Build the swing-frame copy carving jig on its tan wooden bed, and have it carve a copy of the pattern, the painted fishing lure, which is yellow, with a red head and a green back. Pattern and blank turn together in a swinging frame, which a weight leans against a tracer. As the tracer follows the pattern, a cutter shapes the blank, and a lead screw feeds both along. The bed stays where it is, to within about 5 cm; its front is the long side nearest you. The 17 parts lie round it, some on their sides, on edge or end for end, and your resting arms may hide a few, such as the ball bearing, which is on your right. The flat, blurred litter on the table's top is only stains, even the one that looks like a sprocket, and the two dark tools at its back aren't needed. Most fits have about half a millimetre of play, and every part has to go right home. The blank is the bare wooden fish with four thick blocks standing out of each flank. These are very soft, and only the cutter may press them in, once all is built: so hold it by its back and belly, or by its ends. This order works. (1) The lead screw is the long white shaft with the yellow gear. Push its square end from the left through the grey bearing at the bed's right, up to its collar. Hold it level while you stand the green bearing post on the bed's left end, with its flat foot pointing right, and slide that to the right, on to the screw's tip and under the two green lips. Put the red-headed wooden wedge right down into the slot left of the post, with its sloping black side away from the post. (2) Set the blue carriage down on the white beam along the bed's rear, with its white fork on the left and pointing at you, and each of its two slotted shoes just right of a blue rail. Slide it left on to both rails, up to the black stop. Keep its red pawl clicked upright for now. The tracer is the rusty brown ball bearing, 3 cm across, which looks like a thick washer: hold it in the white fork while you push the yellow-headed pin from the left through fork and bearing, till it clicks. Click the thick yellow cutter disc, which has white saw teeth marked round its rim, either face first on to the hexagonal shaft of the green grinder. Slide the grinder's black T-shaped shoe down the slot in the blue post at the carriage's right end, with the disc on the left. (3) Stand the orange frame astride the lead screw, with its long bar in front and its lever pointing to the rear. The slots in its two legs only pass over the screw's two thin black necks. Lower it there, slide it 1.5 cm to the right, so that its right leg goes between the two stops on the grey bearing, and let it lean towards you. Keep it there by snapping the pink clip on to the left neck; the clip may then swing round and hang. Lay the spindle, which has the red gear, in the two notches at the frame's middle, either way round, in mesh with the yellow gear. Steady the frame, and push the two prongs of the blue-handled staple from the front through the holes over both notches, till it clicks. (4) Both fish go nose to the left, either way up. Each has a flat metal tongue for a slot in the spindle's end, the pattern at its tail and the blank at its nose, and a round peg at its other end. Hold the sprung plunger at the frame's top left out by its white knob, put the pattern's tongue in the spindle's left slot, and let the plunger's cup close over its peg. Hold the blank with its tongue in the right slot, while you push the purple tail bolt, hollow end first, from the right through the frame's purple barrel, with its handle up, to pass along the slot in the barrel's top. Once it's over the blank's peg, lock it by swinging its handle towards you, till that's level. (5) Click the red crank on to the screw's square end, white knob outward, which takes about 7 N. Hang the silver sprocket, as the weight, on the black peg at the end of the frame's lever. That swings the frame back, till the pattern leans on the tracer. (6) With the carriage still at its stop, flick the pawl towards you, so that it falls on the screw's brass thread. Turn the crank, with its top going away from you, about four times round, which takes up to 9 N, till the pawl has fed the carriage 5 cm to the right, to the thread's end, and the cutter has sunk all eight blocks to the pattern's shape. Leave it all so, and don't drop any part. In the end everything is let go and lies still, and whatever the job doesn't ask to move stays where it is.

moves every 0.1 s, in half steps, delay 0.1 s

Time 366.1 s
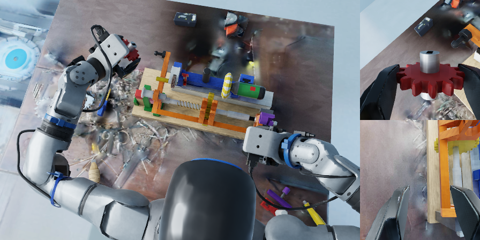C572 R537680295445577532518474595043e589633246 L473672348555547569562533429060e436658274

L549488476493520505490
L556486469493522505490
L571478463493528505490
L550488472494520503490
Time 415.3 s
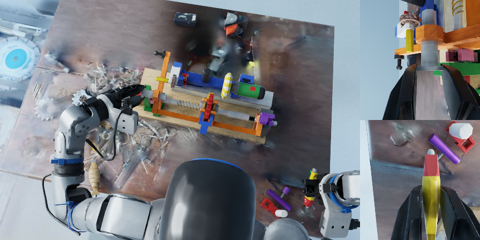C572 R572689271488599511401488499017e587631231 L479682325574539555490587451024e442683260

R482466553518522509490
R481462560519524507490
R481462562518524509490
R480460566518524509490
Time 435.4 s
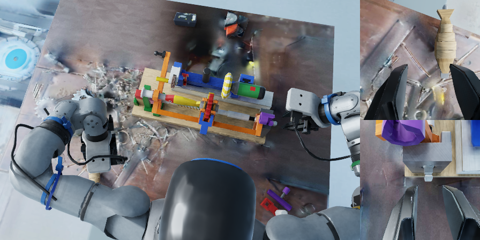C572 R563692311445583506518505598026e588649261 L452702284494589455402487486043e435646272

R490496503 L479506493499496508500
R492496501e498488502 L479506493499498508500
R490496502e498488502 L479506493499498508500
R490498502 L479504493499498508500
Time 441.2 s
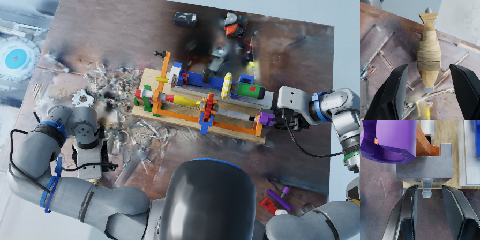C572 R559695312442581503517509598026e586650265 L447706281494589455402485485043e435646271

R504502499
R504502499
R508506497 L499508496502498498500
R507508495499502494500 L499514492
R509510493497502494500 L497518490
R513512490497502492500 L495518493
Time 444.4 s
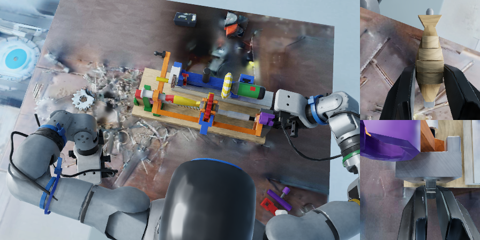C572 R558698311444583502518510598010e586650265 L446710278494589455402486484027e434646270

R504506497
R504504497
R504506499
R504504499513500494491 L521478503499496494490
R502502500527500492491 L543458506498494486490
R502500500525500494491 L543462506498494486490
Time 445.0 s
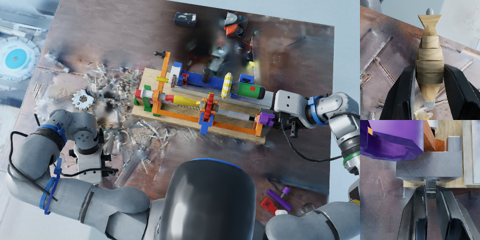C572 R558698311444583506518506598010e587650264 L447708279496589455402487483027e434645270

R502500500523500494491 L554468506499492482490
R502500500523500494491 L564472508501490478490
R502500500527500492491 L579466512502488471490
R502500500527500492491 L581464514501488469490
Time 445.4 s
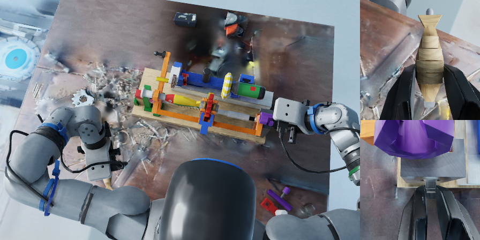C572 R558698311447583519519490598010e589648258 L457702280508589456403498478027e434644269

R502500500527500492491 L581460516501488467490
R502500498527500492492 L575462515501488469490
R502500498527500492492 L577462514499486470490
R502500498527498492491 L577458516497486470490
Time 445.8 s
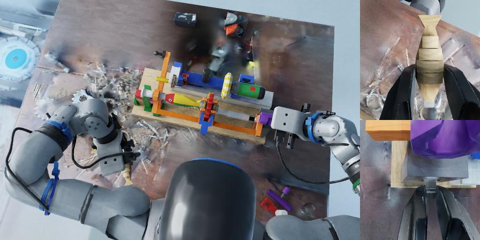C572 R558698311450580533518473594010e590647254 L469696283526587458406514470027e435643270

R502500498525498492491 L578458518495486470490
R502500498527498492491 L576456521493486469490
R502500498529498492491 L576454521491484469490
R502500498527498492491 L572454521492484471490
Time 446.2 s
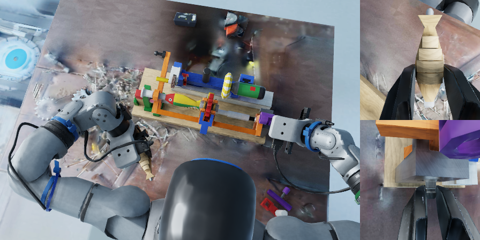C572 R558698311453575546517457589010e591646250 L481689286544580459412528462027e435645272

R501500496516498496515 L570450522488482474490
R501502496508498497515 L572448521486482474490
R501502496502500498512 L566452520486482476490
R501504494 L566450522486480476490
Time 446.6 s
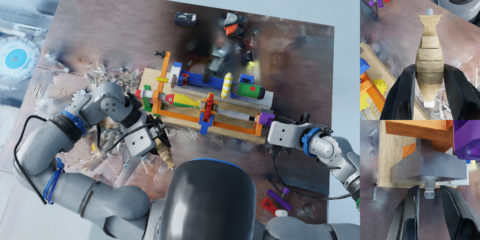C572 R558697312454571553516448584023e591646248 L493681290559569459422537450027e437646276

R503506493 L566448524484478476490
R503506495 L560452521485482478490
R510496488 L560452521483478478490
R515488481 L564448525481476479490
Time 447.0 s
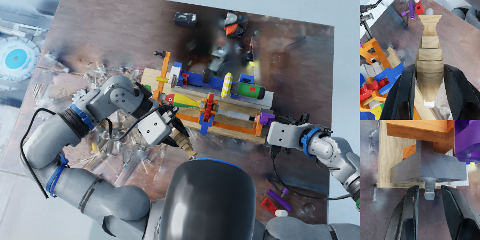C572 R558697312455571553516448584023e591645248 L503674293572558461433540438027e439647279

R513486480 L554456520485480482490
R511482478497498505500 L556456520485476484490
R515480478495498509500 L560454523483470484490
R513484482495500507500 L551462516488476488490
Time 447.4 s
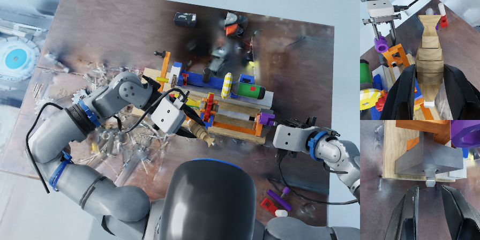C572 R561695308454572552516449584023e591642245 L512667297582547467447539425027e441648282

R520496487491502518500 L551468516489472492490
R526506488484504529500 L556468520489466492490
R534514487481506537500 L564474521493458497490
R532518483480506540500 L560486521499456504490
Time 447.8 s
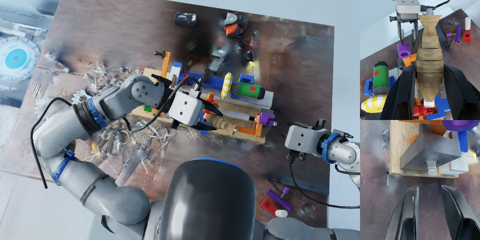C572 R565694306446569549522456587023e591642244 L522662301589541480464535413027e443647285

R531524475480506540500 L547502517508458513490
R530526471480508540500e502550498 L539512514513460520490e537490533
R530528457478508540500e500550490 L526520514518466528490e544486536
R529522453482508539500 L521522515521470531490
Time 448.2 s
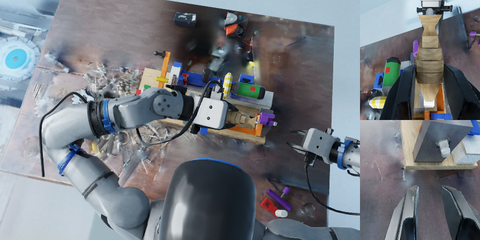C572 R569700301432561541534476591023e592649244 L530663302587550503482536408027e448644290

R530508443485508533500 L509518519521476531490
R528506429484510529500 L504520516519480530490
R523502428483510523500 L500518516514484528490
R523494428482512517500 L500516514514486526490
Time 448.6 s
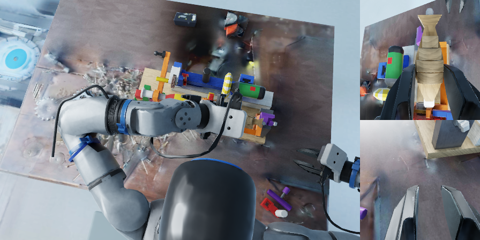C572 R573703290423550539542494591023e592654240 L532667303575564519485543411027e456640295

R523490424480514513500 L499512518514486526490
R520488422480514513500 L498512516514486526490
R508496420478516514500 L497510519514486528490
R505502424475518510500 L497510519514488528490
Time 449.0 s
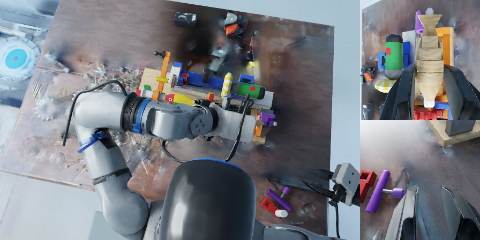C572 R577701278422548541550507587023e591650235 L531670305562573528483548414027e464635297

R499506429475516508500 L497508519512488526490
R499506456483510505500 L498504516509492517490
R496510462484508502500 L498500514508494513490
R494514462484508500500 L500498514510494511490e517472491
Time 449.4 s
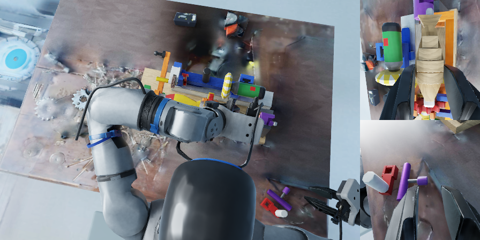C572 R577701269424549542556518581023e591646232 L530672306549580535480549415027e471632297

R491518457482510501500 L504496512510496511490e521468489
R492516461484508500500 L503498510505496509490
R492514463486504500500 L505502507503496508490
R495512466486502500500 L505498507505498505490
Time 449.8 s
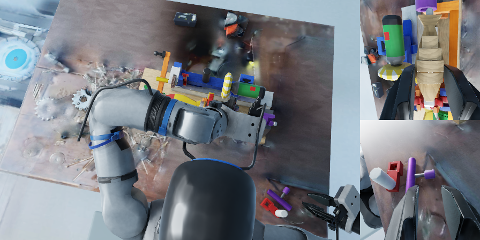C572 R576703265426551543560522577023e591644231 L530672308542582538478550416027e473628296

R495512468486502500500 L503496510507498505490
R495512468486502500500 L504494512507498503490e509480491
R495512468486502500500 L505494509507498503490e510478488
R495512468488502500500 L507496507505498503490
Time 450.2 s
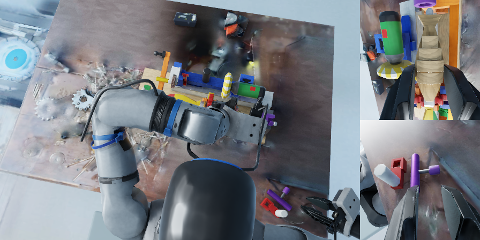C572 R576704263427552543561524575023e591644231 L529673308539583540477551417027e475627295

R495510470488502500500 L505498507
R498510474490502502500 L507494507
R498508476490500502500 L507492507
R499508478492500501500 L507490509506500497490
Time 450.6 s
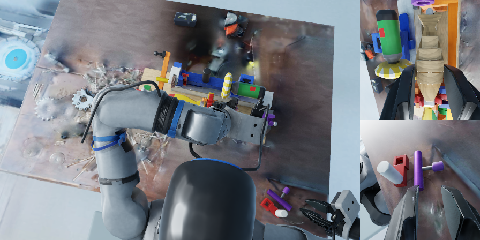C572 R575704262427553543562525574023e590643231 L529673308536584539476549416027e476625295

R499506478492500499500 L507490509506498497490
R499506478492500499500 L507490509506500497490
R499508478490500500500 L507490509506500497490
R499506480490500502500 L507492507506500497490
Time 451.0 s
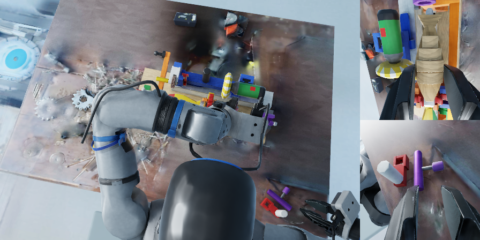C572 R575704262427553543562525574023e590643231 L529673308536584540477549416027e476625295

R499506478490500502500 L507490507508500497490
R499506480490500502500 L507490507506500497490
R499506480492500501500 L507492505
R499506480492500499500 L507492507
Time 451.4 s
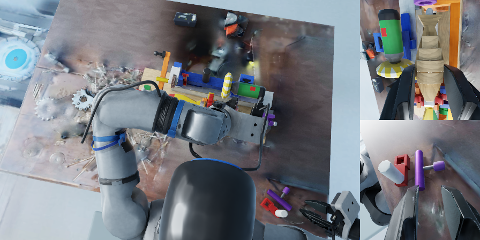C572 R575704262427553543562526574023e590643231 L529673308537584540477550416027e476625295

R499506480492500499500 L507490509506500497490
R499506480492500501500 L507490509506500497490
R499506480490500502500 L507492507506500497490
R499506478490500502500 L507492507506500497490
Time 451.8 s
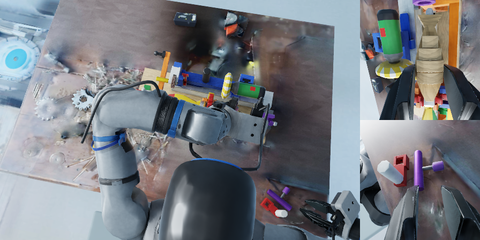C572 R575704262427553543562525574023e590643231 L529673308537584540477550416027e476625295

R499508480490500502500 L507492507506500497490
R499506480492500501500 L507492505
R499508480492500501500 L507492507
R499508482492502499500 L507492505
